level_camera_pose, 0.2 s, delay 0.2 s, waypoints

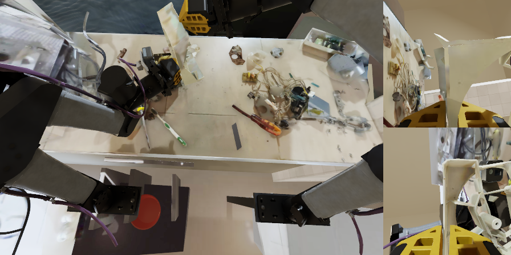R -13 220 325, -93 35 5, 35 92 15, 3. L -28 362 335, 80 -8 59, -2 -99 -12, 5. Camera 540, 0 93 38, 100 0 0
R497555331407535505535592515003 L493591334580492559498401488005

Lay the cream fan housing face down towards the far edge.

R495557331406535502535593514000 L493591334581493559499401489000
